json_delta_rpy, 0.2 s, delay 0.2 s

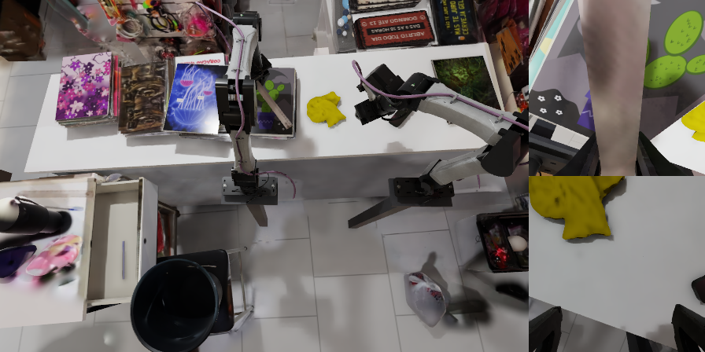R 228 -95 173, 32 13 -94, 43 -90 3, 71. L 327 275 180, -11 -8 -99, 56 -83 0, 21. Camera -250 195 1048, 27 6 -96, 2 -100 -5

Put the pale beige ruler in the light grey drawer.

{"right": {"position": {"x": 3.3, "y": -9.7, "z": -6.6}, "rotation": {"roll": 0.2, "pitch": -1.7, "yaw": -4.1}, "grip": 0.81}, "left": {"position": {"x": -3.3, "y": 24.5, "z": 1.1}, "rotation": {"roll": 0.2, "pitch": 0.0, "yaw": -1.4}, "grip": 0.11}}
